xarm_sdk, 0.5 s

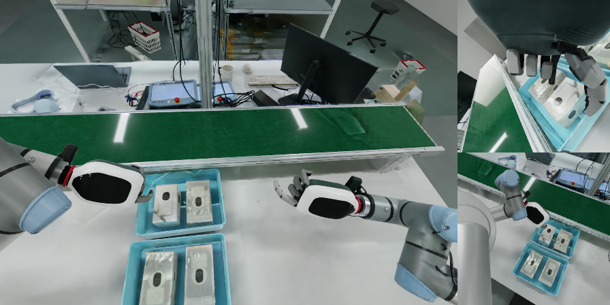R 439 -209 225, 62 53 -58, -6 77 64, 94, tips 39 55 200, 46 165 207, 32 113 125, 3 132 143, -23 143 118. L 399 307 212, 25 4 -97, 16 -99 0, 88, tips -27 64 201, -35 167 209, -19 114 125, -3 124 104, 17 127 84. Camera 152 28 825, 55 -3 -83, 3 -100 6
right.set_servo_cartesian([438.7, -208.8, 224.6, 132.3, 30.5, 155.0])
right.set_gripper_position(830)
right.move_thumb(38.6, 54.7, 199.9)
right.move_index(45.6, 165.0, 206.8)
right.move_middle(32.3, 113.3, 124.5)
right.move_ring(2.6, 131.6, 142.5)
right.move_little(-22.6, 143.1, 118.4)
left.set_servo_cartesian([398.8, 306.7, 212.1, 179.8, -14.4, 9.4])
left.set_gripper_position(763)
left.move_thumb(-27.1, 63.7, 200.9)
left.move_index(-34.9, 166.8, 208.8)
left.move_middle(-18.7, 114.4, 124.6)
left.move_ring(-2.7, 123.7, 104.3)
left.move_little(16.5, 127.1, 83.9)

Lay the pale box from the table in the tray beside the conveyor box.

right.set_servo_cartesian([438.7, -208.9, 224.5, 132.3, 30.5, 155.0])
right.set_gripper_position(848)
right.move_thumb(38.4, 55.2, 199.9)
right.move_index(45.1, 164.2, 206.6)
left.set_servo_cartesian([398.5, 310.1, 215.5, 179.8, -14.5, 9.5])
left.set_gripper_position(833)
left.move_thumb(-26.9, 64.1, 200.9)
left.move_index(-34.6, 166.4, 208.8)
left.move_little(16.4, 127.2, 83.8)
